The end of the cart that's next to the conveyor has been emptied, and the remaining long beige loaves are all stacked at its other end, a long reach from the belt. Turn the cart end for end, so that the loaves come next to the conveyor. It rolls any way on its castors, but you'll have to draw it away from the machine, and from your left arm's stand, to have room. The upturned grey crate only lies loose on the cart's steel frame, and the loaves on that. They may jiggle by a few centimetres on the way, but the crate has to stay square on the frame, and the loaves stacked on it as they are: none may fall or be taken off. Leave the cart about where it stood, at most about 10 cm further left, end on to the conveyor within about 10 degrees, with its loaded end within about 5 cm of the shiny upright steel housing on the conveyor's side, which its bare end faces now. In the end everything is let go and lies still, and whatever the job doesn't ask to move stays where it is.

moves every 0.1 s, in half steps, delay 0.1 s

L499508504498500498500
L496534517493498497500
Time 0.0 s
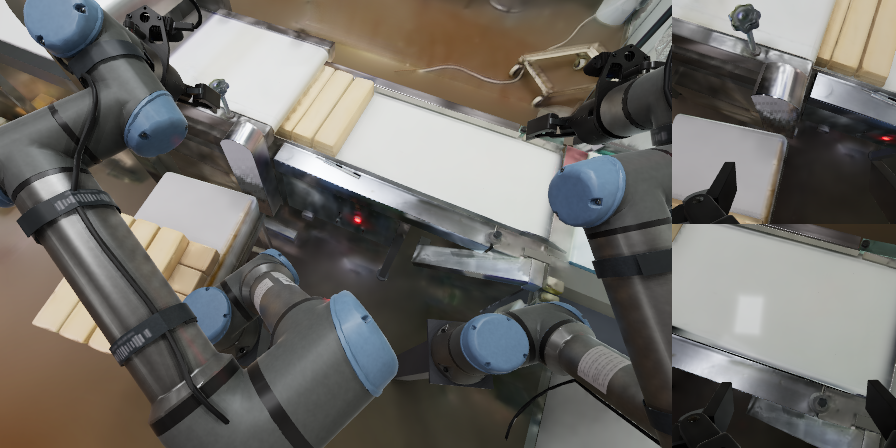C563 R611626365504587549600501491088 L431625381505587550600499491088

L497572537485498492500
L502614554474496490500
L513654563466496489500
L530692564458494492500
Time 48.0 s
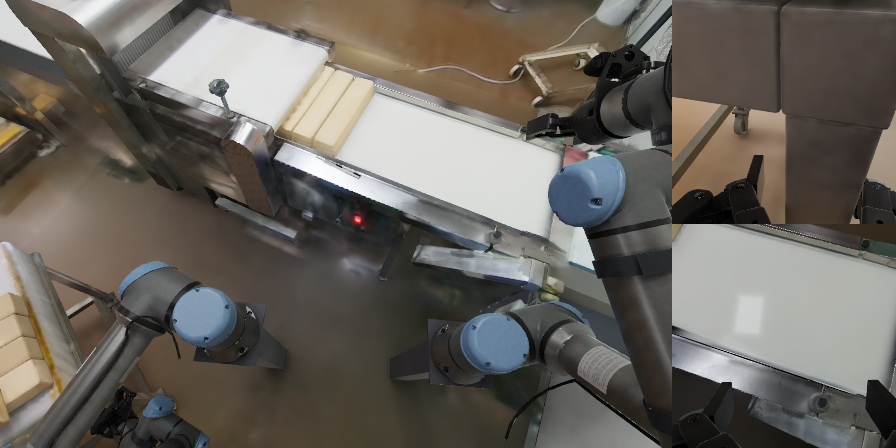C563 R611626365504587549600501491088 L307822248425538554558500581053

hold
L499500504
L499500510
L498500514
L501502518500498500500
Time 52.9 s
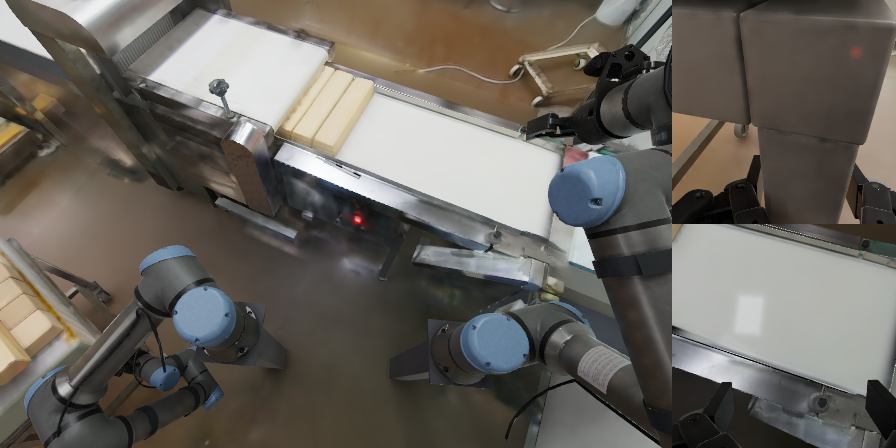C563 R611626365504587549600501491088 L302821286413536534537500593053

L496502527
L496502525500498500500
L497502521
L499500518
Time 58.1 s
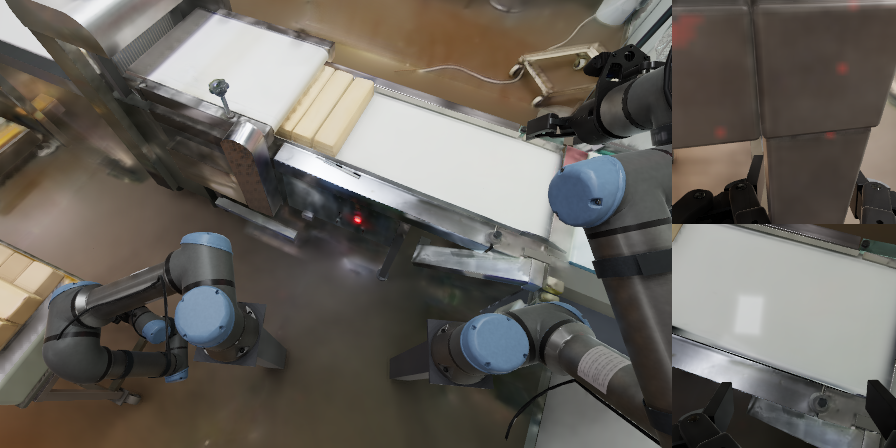C563 R611626365504587549600501491088 L290822333420535548552500586053

L496498513
L496498511500504500500
L496498511
L497496508
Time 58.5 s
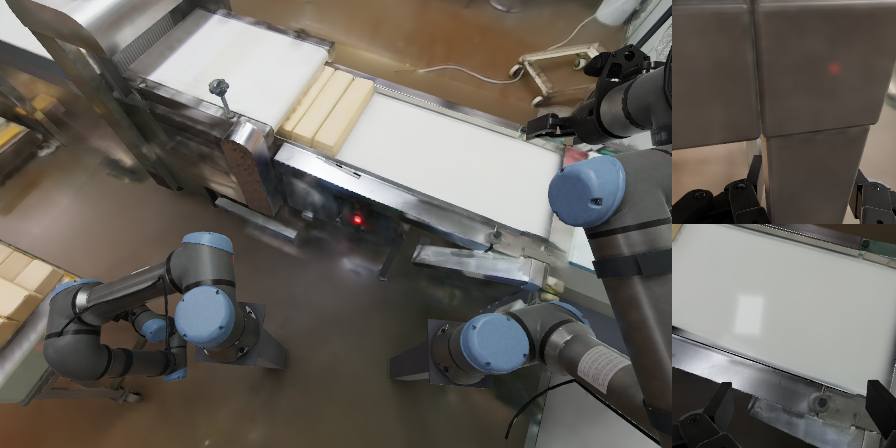C563 R611626365504587549600501491088 L290822335421535550553500584053

L497496507500502502500
L497496508
L497498508
L497500507500502500500
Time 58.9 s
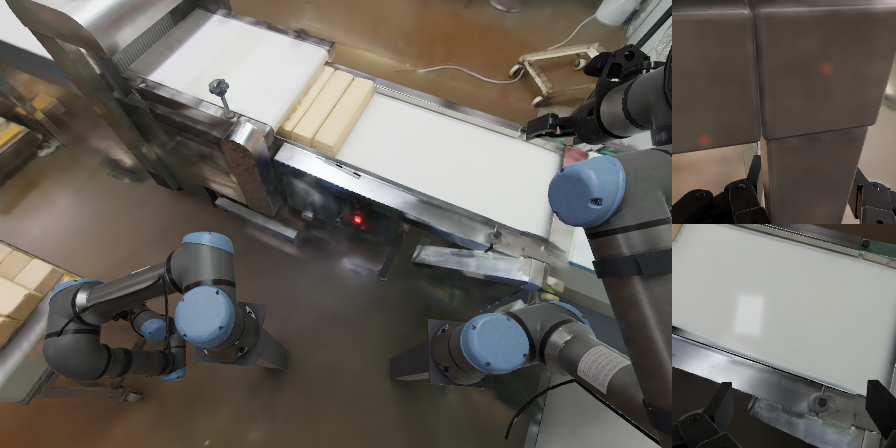C563 R611626365504587549600501491088 L290822336421535551555500584053

L497500507
L497500508500504500500
L497498508
L497498508
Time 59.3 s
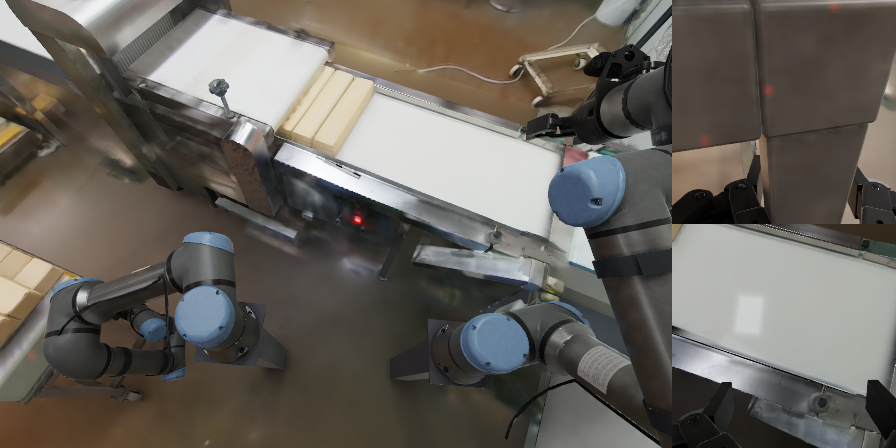C563 R611626365504587549600501491088 L289822337422535552555500583053

L497498508
L497498508500504500500
L497498508
L497496505
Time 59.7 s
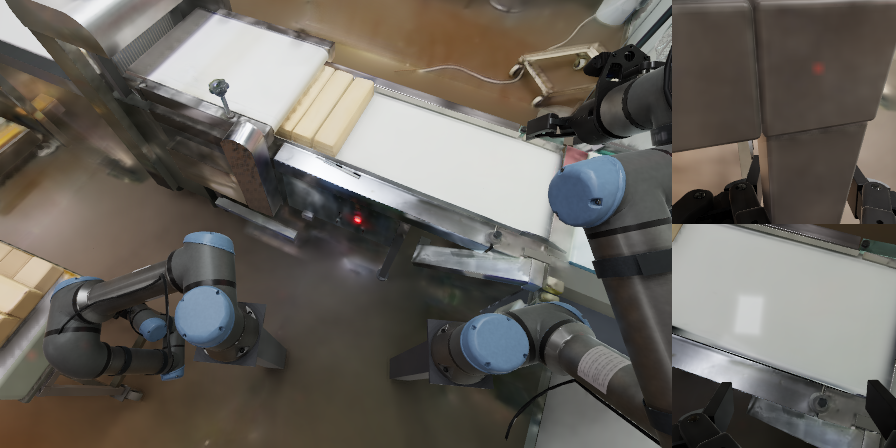C563 R611626365504587549600501491088 L289822338423535553557500582053

L496496501
L498496500
L498496500
L496496501
L496498501
L498498500
L498498500
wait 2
L505498493500500502535
L514498484500500502535
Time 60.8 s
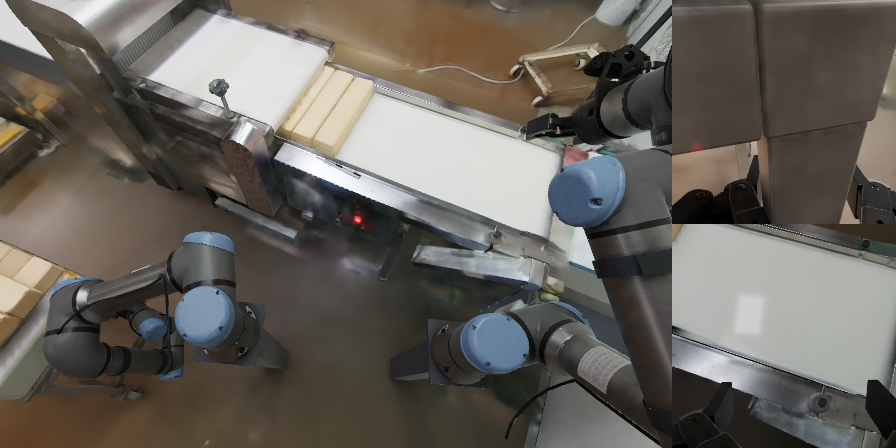C563 R611626365504587549600501491088 L289822338423535554557500582053

L545472463500500500535
L575446449500500500524
L590424436500500500512
L588424437
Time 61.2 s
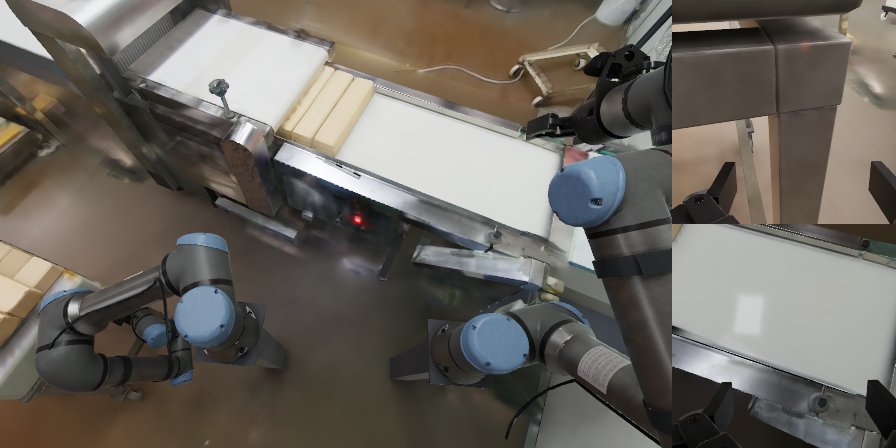C563 R611626365504587549600501491088 L296818333423535554557500582087

L562424424498504500500
L538424414498506500500
L507424398498510500500
L497424395500512498500
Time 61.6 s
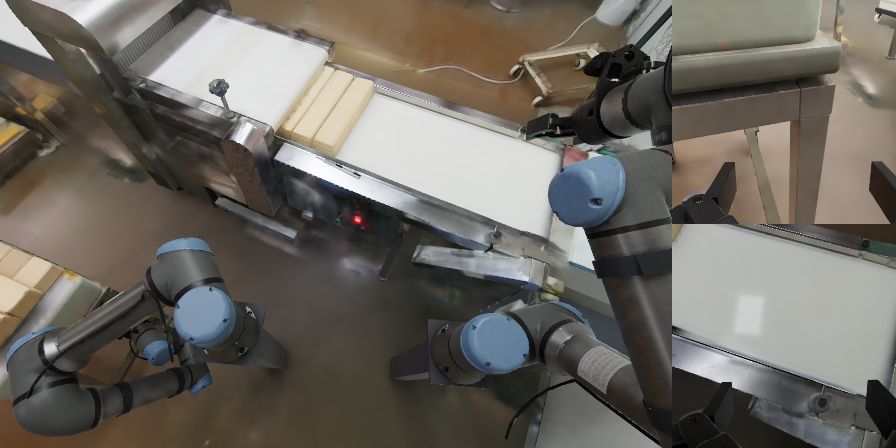C563 R611626365504587549600501491088 L309804319424535555559500581088

L486422391498514498500
L488422393498514498500
L488422391498512500500
L488424391498512500500
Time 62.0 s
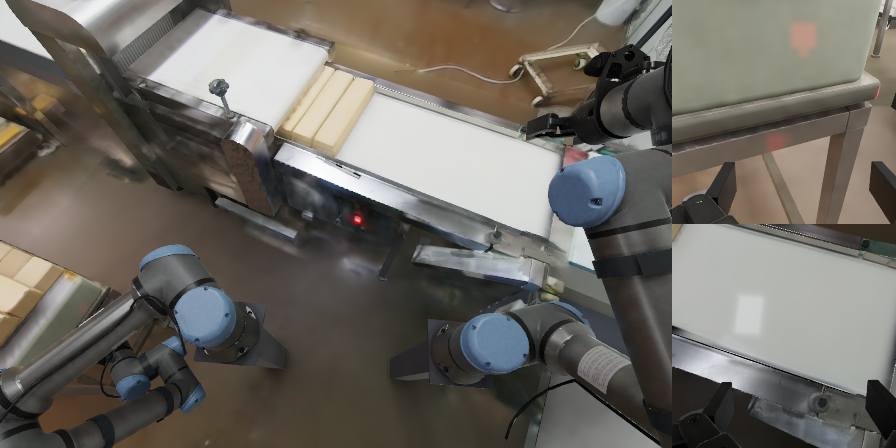C563 R611626365504587549600501491088 L308790300430537561565500576088

L488424391498512500500
L488424391498514498500
L490422390498514498500
L488422391496514501500
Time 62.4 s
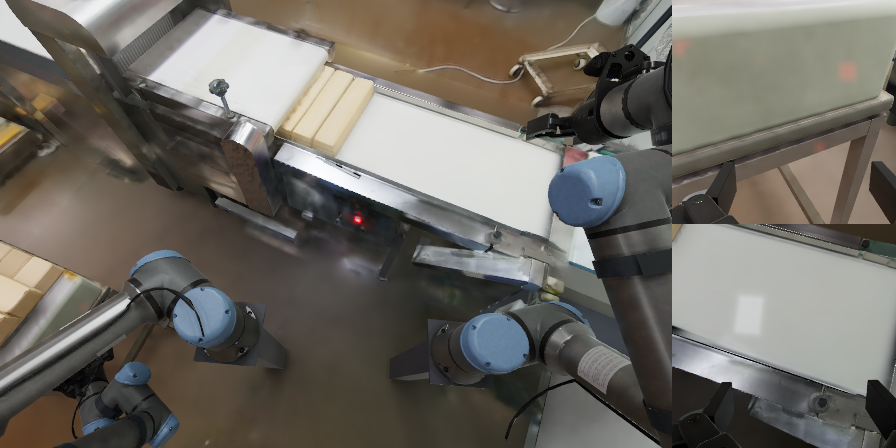C563 R611626365504587549600501491088 L305775277436538567572499570088

L488424391496514501500
L488424391498514500500
L488424391498512498500
L488424389498512498500
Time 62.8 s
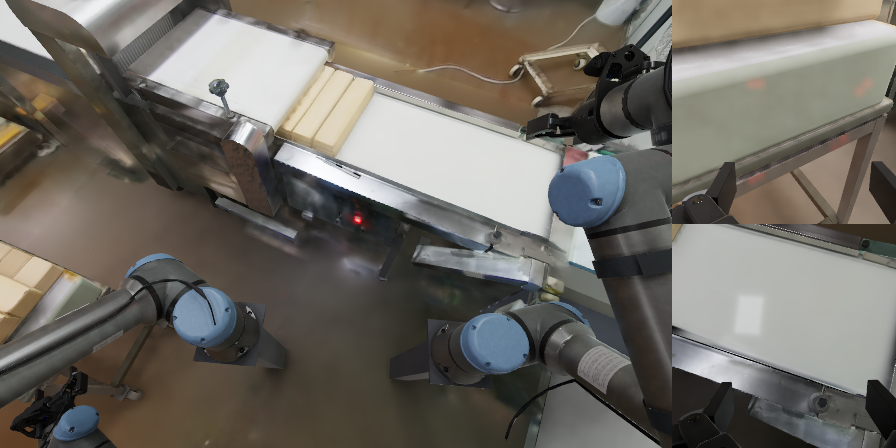C563 R611626365504587549600501491088 L303761258442539572578500563088

L492452430498508500500
L498478470
hold
hold
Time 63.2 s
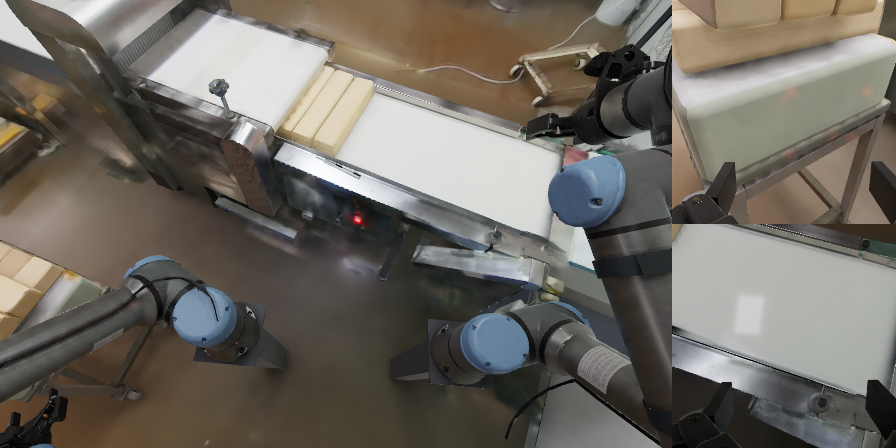C563 R611626365504587549600501491088 L302753246445539574581500559088

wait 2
L497504496
L490512489500502500500
L481524479500506498500
L471536470500508498500
L464548463500510498500
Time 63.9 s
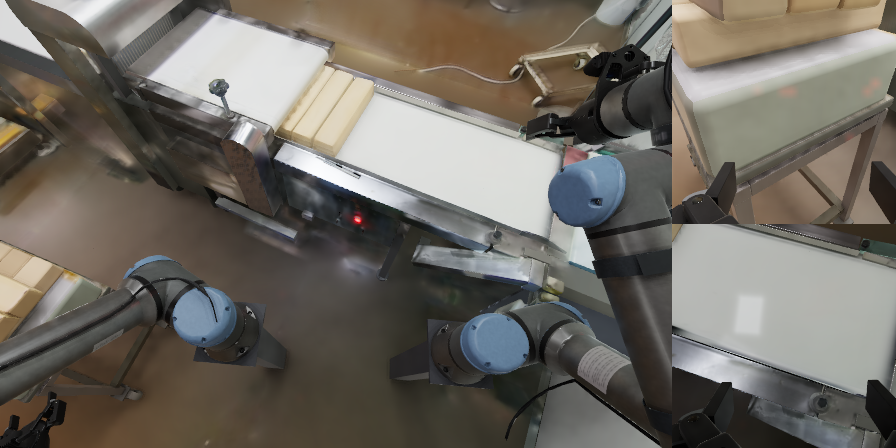C563 R611626365504587549600501491088 L300755244447540575582500558088

L457558458500512500500
L451568455500516500500
L447576455500518500500
L445584457502520500500
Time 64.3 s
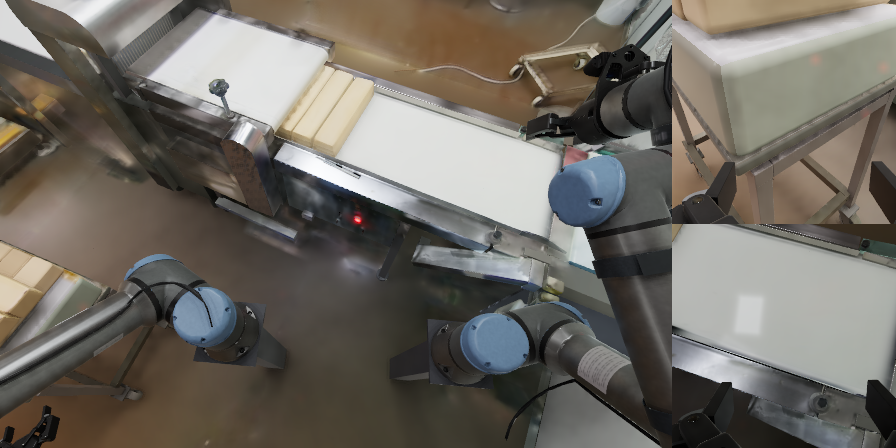C563 R611626365504587549600501491088 L292766235453540579586500551088

L444588462502520500500
L445592468502520500500
L448594477502520500500
L453594485502522500500
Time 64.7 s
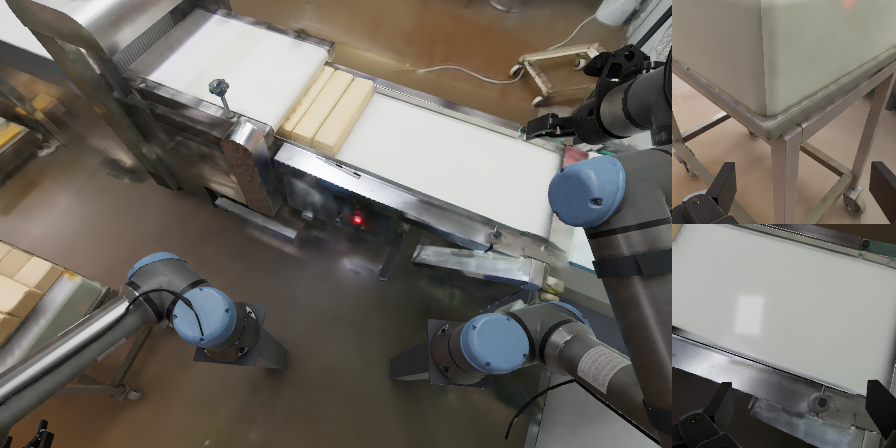C563 R611626365504587549600501491088 L282782228463539584592500540088

L459592494504522499500
L466588501504522501500
L473584510504522501500
L480578517502520502500
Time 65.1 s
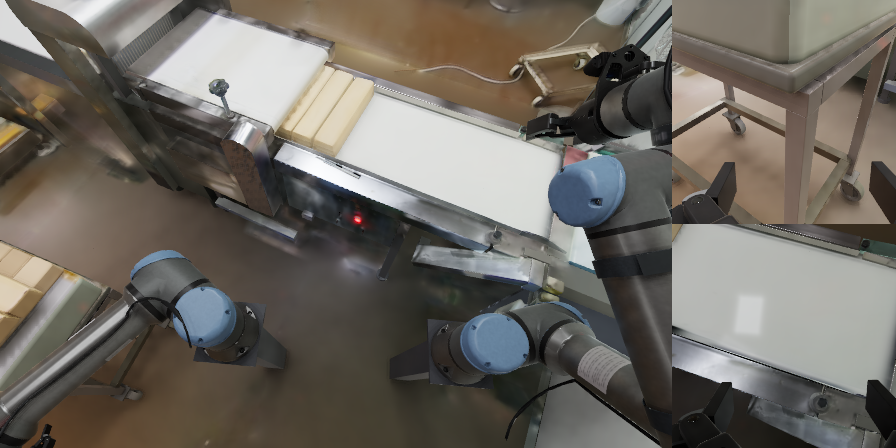C563 R611626365504587549600501491088 L274798226475537590596499527088

L485570522504518501500
L492562525504516501500
L496554527504516501500
L500546528502514500500
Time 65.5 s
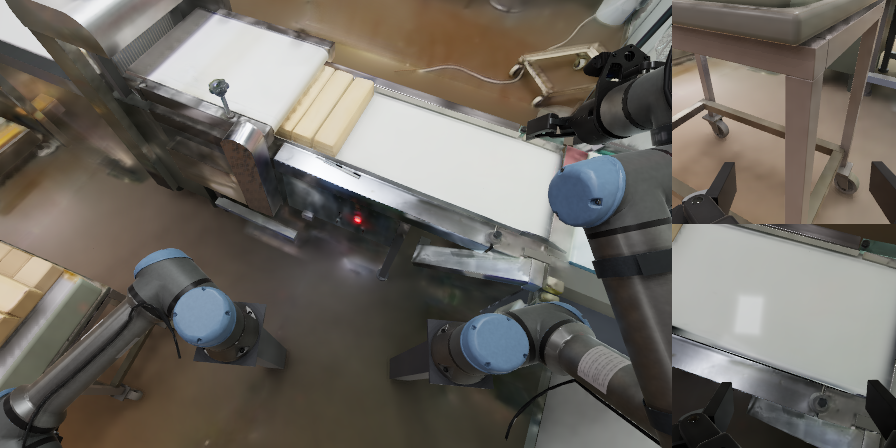C563 R611626365504587549600501491088 L272810230485535593599500516088

L502536524502512500500
L503526520502508500500
L504516512
L503508508
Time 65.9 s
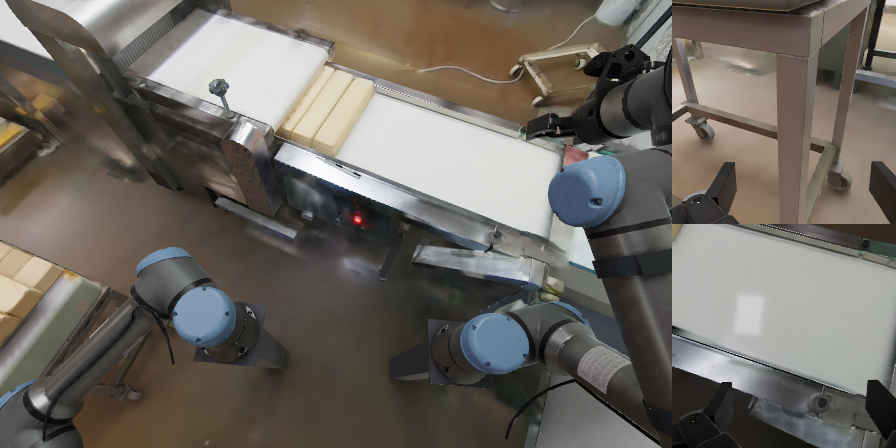C563 R611626365504587549600501491088 L272816233491534594600500510088

L501504504
L501502504
hold
hold
hold
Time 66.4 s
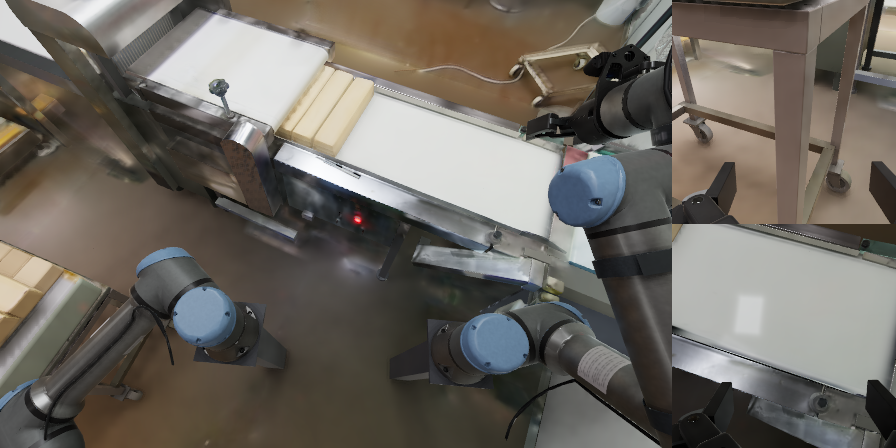C563 R611626365504587549600501491088 L272817234491533594600500509088

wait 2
L499502506500502500494
L498504514500502500495
L497504521502502500495
L500506524
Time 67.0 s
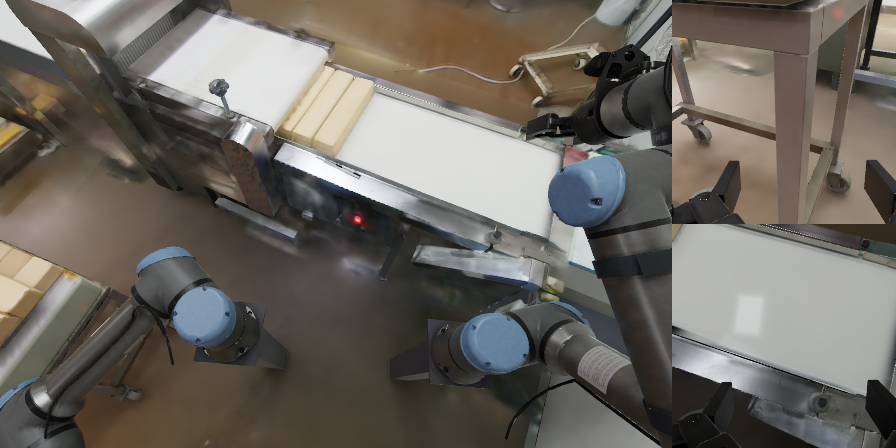C563 R611626365504587549600501491088 L272817236492533594600500508083

L497502521
L499506522
L495502519
L495502521
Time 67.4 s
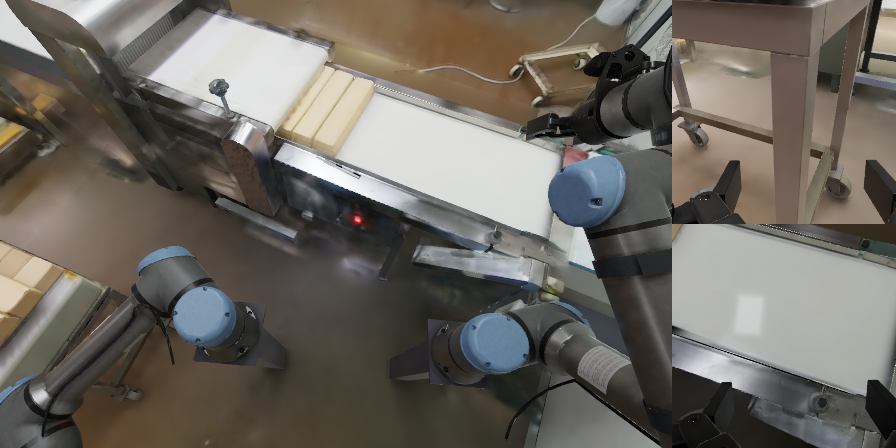C563 R611626365504587549600501491088 L272818240493533594600500508082

L496500515
L498500514500500500494
L498502516500502500494
L497502521500502500494
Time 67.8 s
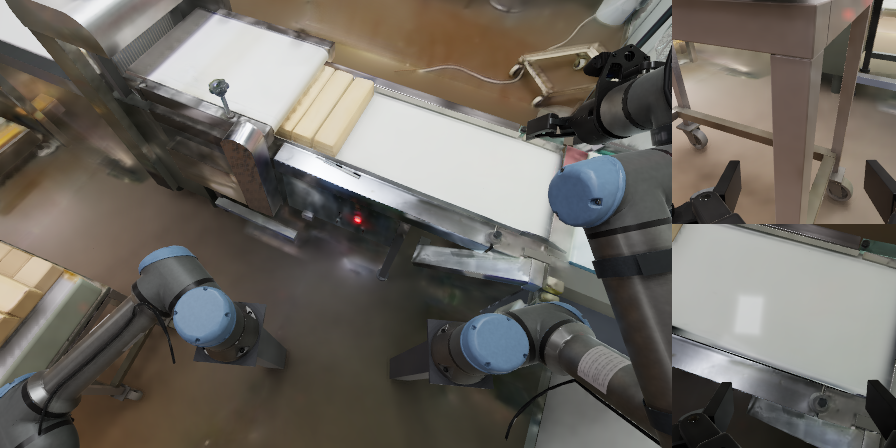C563 R611626365504587549600501491088 L271819243493533594600500508080

L495502521
L497504521
L497502521
L497502521
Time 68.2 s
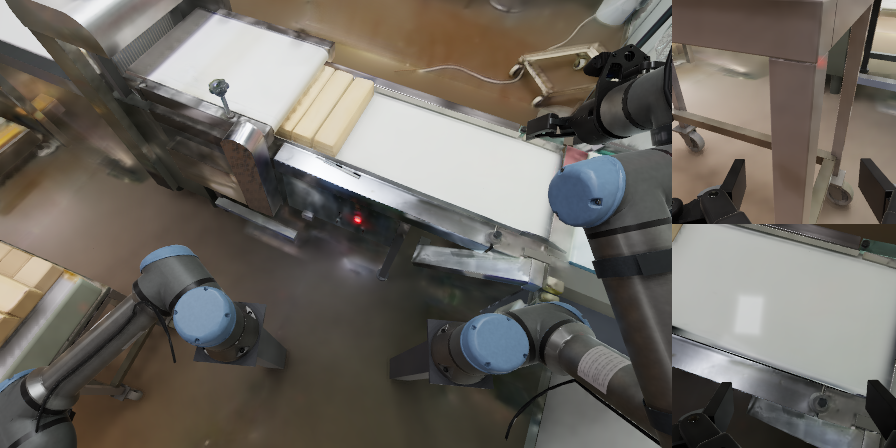C563 R611626365504587549600501491088 L271820247494533594600500507077

L497502521
L496502515
L496500515500500502494
L496502517500502502494
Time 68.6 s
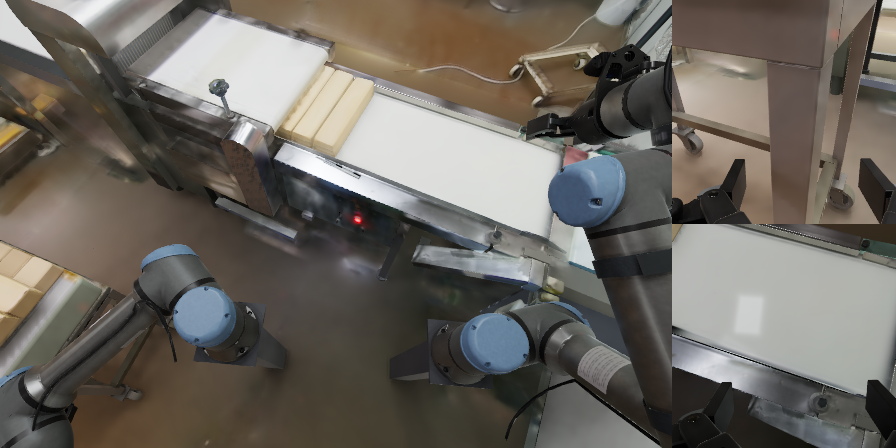C563 R611626365504587549600501491088 L271820250494533594600499507077

L497502521500502500494
L497504519
L499506522
L495502521
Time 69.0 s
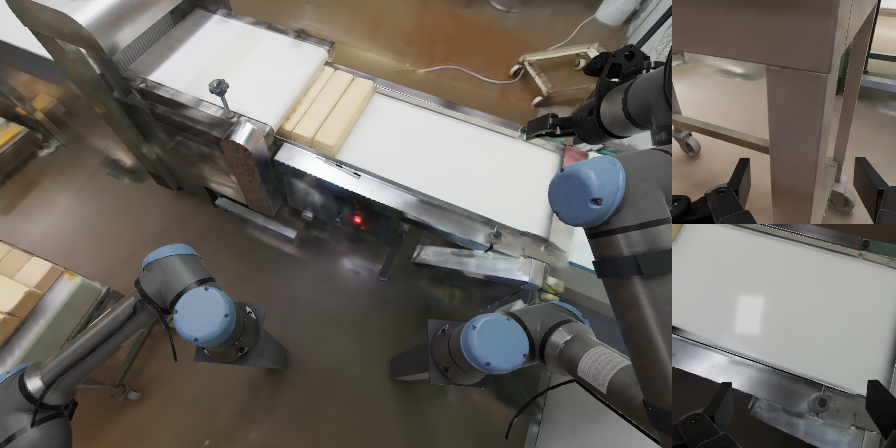C563 R611626365504587549600501491088 L270821254495533594600500506071

L495500521
L497502521502500502500
L498502514
L500500512502500500482
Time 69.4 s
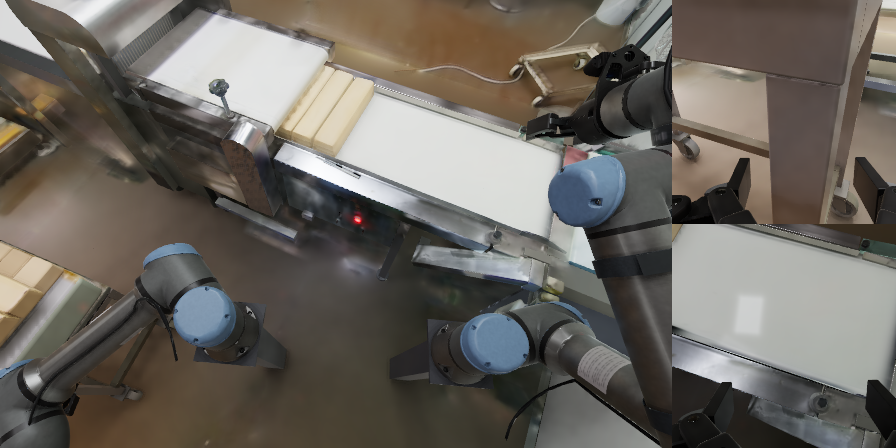C563 R611626365504587549600501491088 L270822257494532594600500506071

L502502512500500500482
L504500516500500500482
L500498512
L499496510
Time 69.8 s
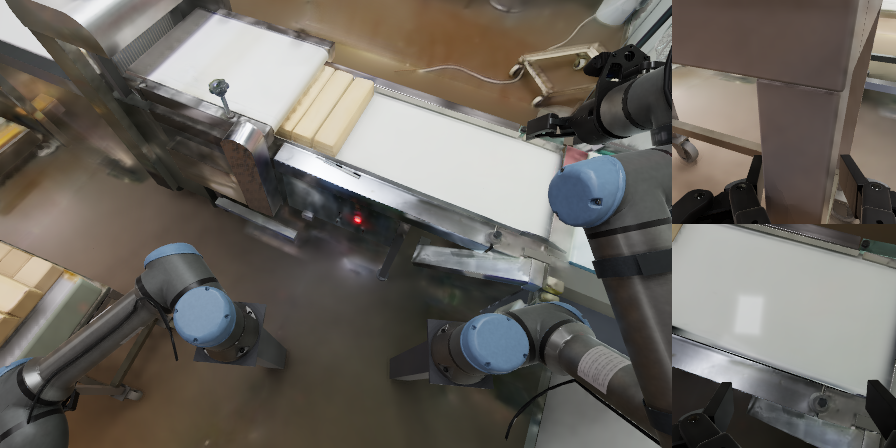C563 R611626365504587549600501491088 L270822260495532595600500506053

L499498510
L503498510
L503498510
L509500509500504498500
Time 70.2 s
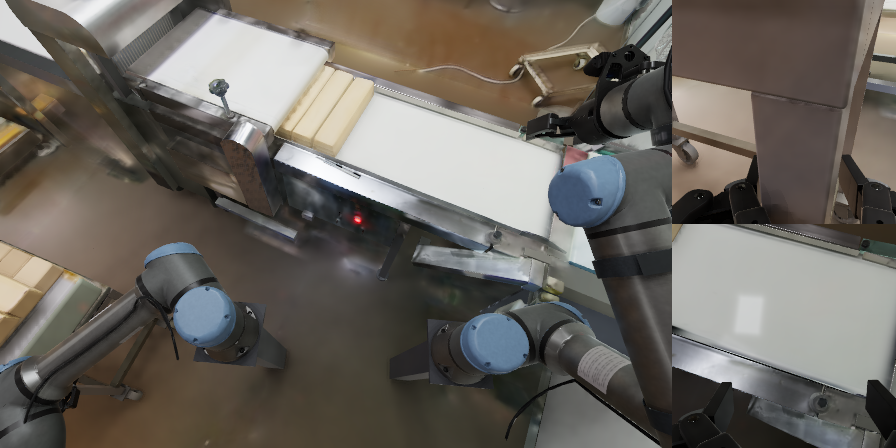C563 R611626365504587549600501491088 L270822262494532595600501506053

L511500508
L513500508502506500500
L516502510502504500500
L518502512502506500500
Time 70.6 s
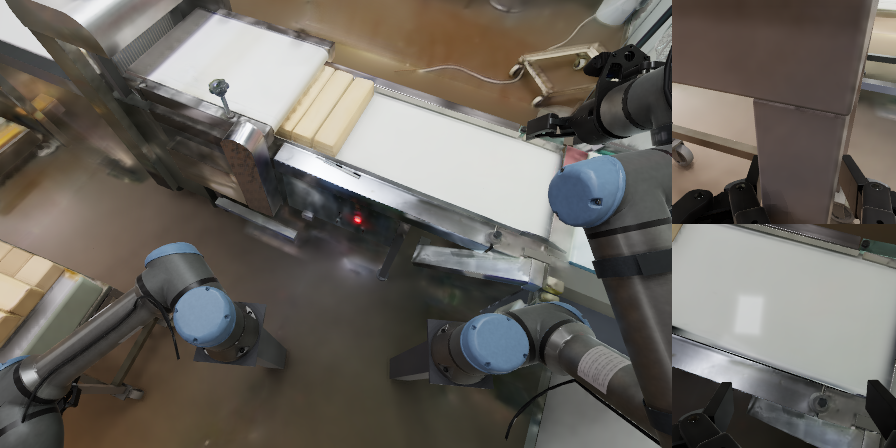C563 R611626365504587549600501491088 L271821263496532595600501504053

L520502513500506498500
L522500513502508500500
L522500513502508500500
L522500513502508500500
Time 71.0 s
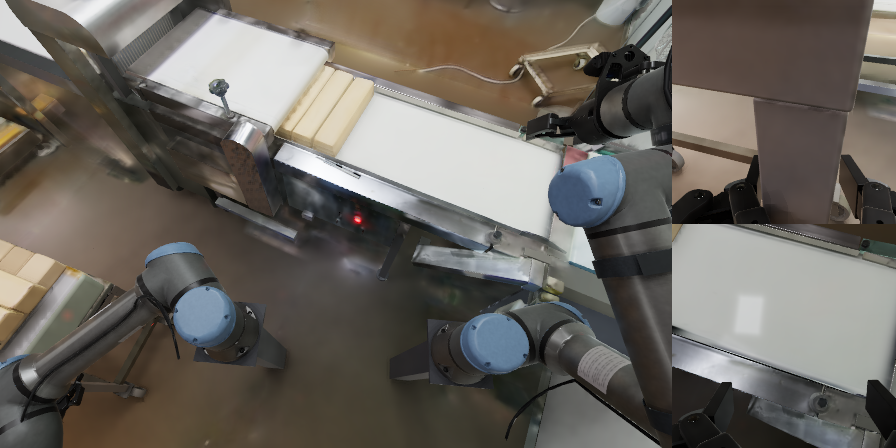C563 R611626365504587549600501491088 L274821265500531595600501500053

L524504515500506498500
L524502515500506498500
L522500513502506498500
L522500513502508500500
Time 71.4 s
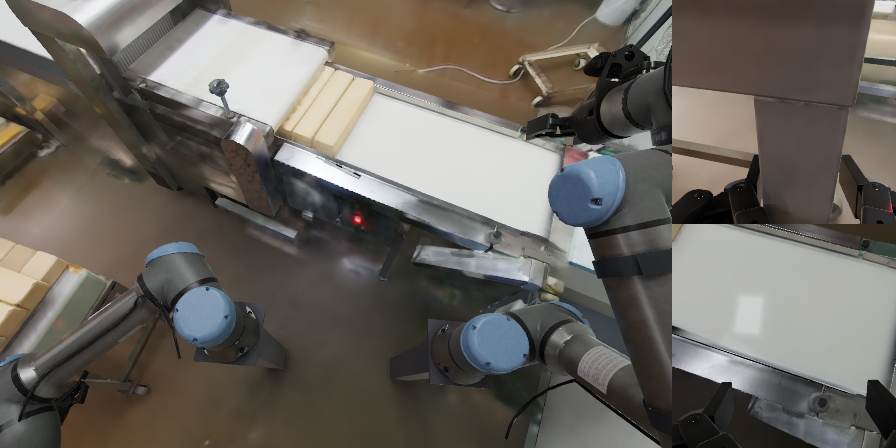C563 R611626365504587549600501491088 L278822267503531595600500496053

L522500515502508500500
L524502515502508500500
L524502515502506498500
L524500513502506498500
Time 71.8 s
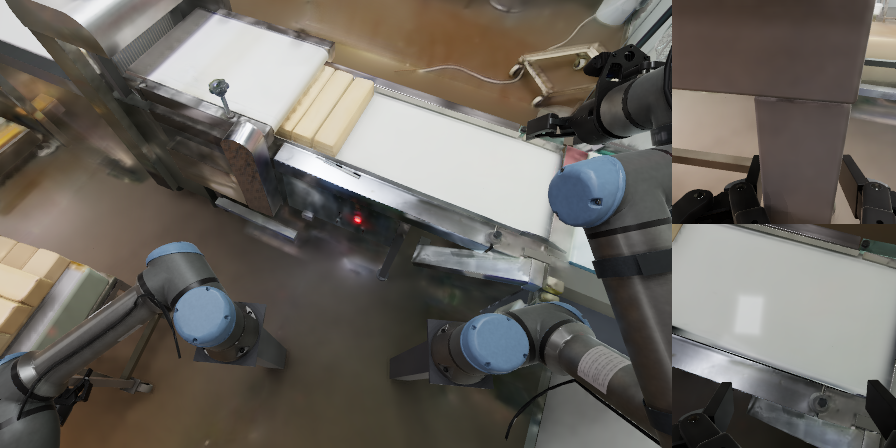C563 R611626365504587549600501491088 L281822269508530595600500492053

L524500515500506500500
L516500510
L516500510500504500500
L516500510502504498500
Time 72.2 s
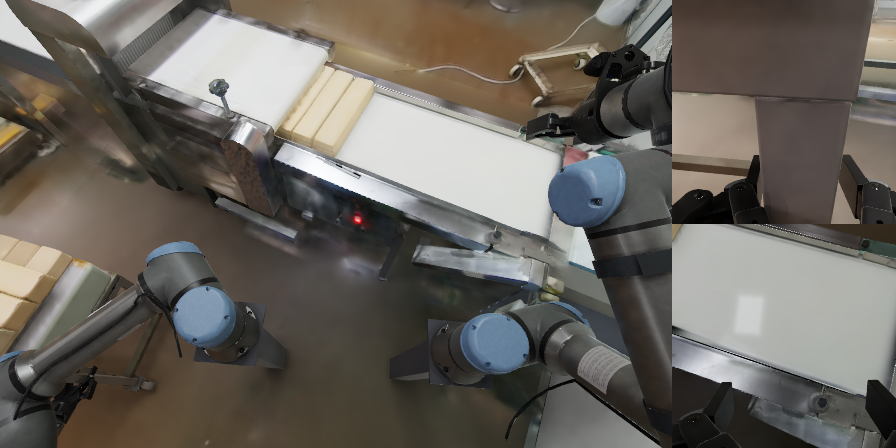C563 R611626365504587549600501491088 L285822271510530595599501489053

L522500513502506498500
L524500515502506498500
L524500515
L524500513502504500500
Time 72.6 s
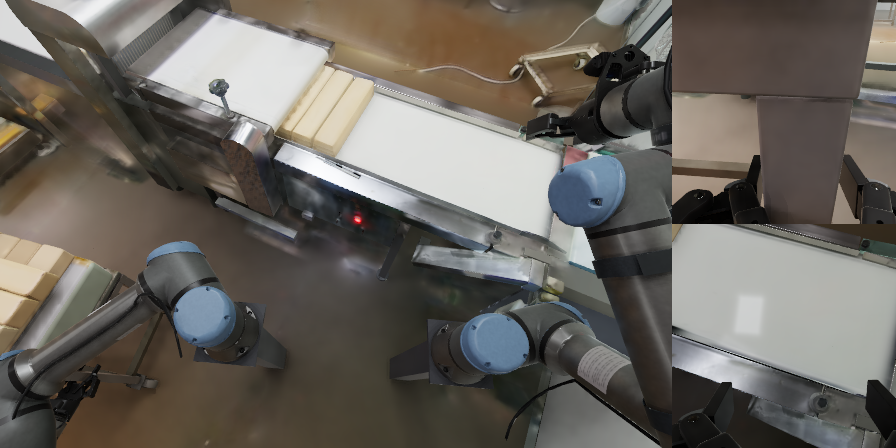C563 R611626365504587549600501491088 L288822273513529595599500486053

L522500513502506500500
L522500513502506500500
L524500515
L524500515500504500500
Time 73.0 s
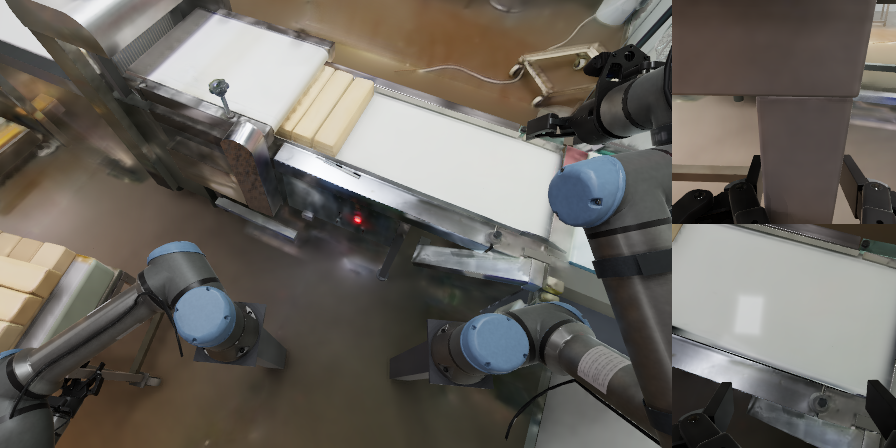C563 R611626365504587549600501491088 L291821275516529595599500484053

L522500513500506500500
L522500511502506500500
L518500510
L520500509
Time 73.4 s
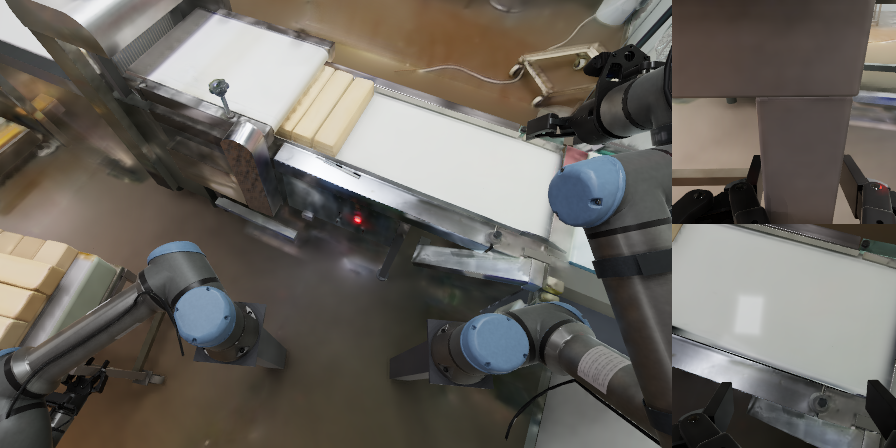C563 R611626365504587549600501491088 L294821276518529594598501481053

L520500511
L522500513500504498500
L522500511
L522500511
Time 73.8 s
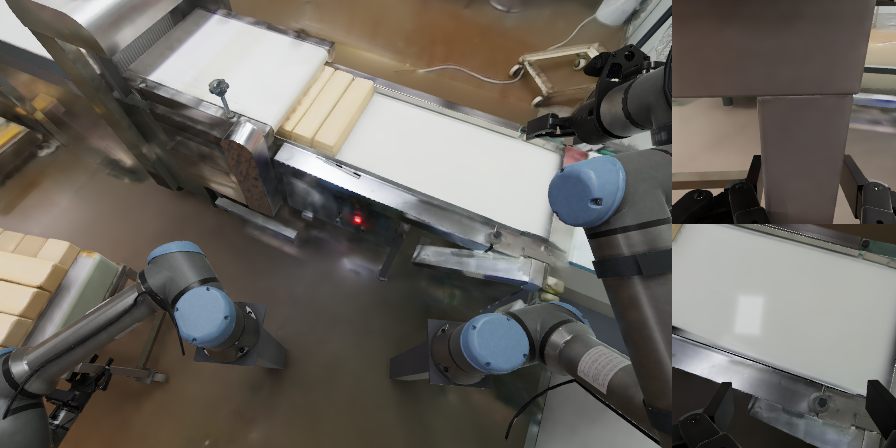C563 R611626365504587549600501491088 L297821279519528594598500480053

L524500513502502500500
L522500513
L522500513502504500500
L524500513
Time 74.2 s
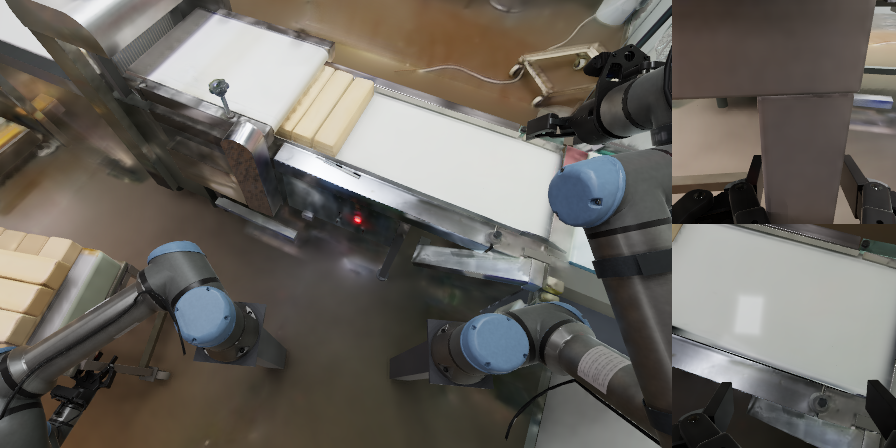C563 R611626365504587549600501491088 L300822280520528594598501479053

L524500513
L524500513502502498500
L522500511
L515500508
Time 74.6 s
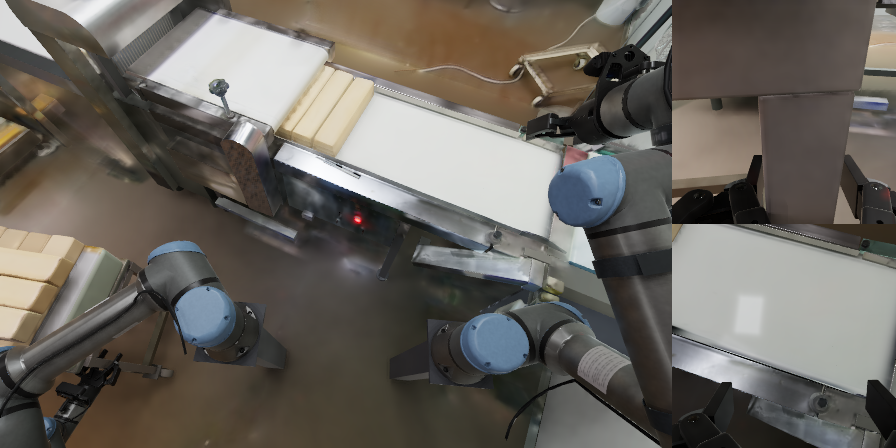C563 R611626365504587549600501491088 L304821283522527594597500478053

L520500511
L518500510502502500500
L522498513
L522500513
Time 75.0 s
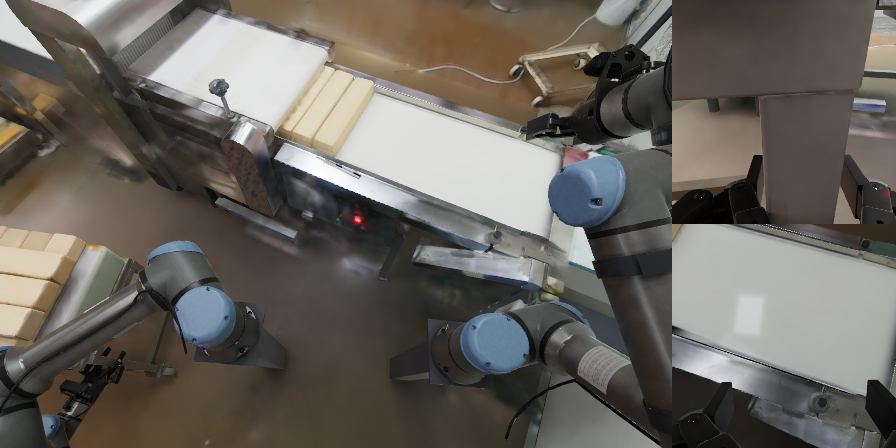C563 R611626365504587549600501491088 L306821284522527594597500477053

L525500517
L522500515
L520500513
L520500513
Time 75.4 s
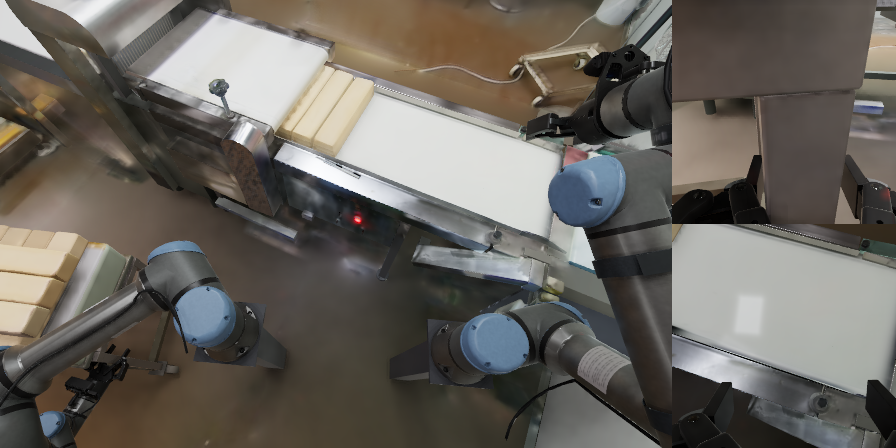C563 R611626365504587549600501491088 L310821286522526594597500477053

L522500513502500500500
L522498515
L522500513504500497500
L520500513
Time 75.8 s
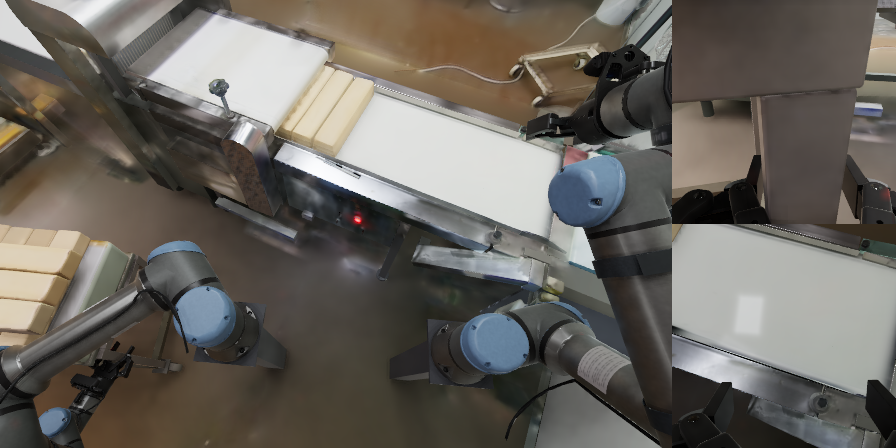C563 R611626365504587549600501491088 L313821289522526594597501477053

L516500510
L520500511
L518500512
L522500515
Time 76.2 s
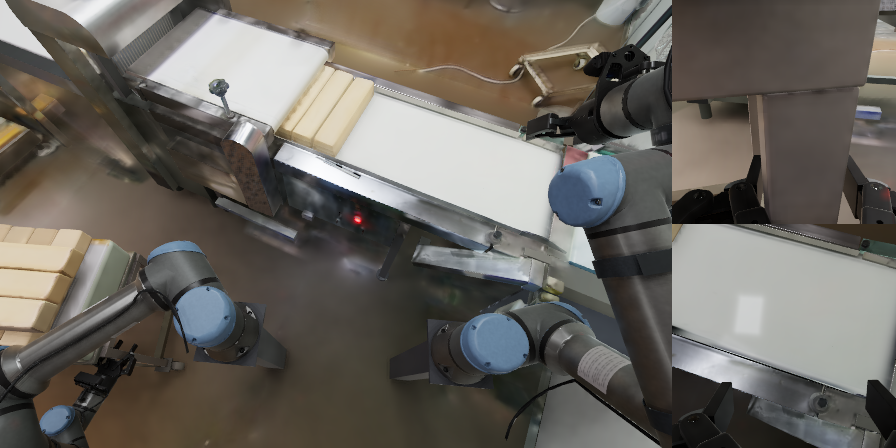C563 R611626365504587549600501491088 L316821291522525594597500477053

L520500515
L522498513502498500500
L522498515
L522500513
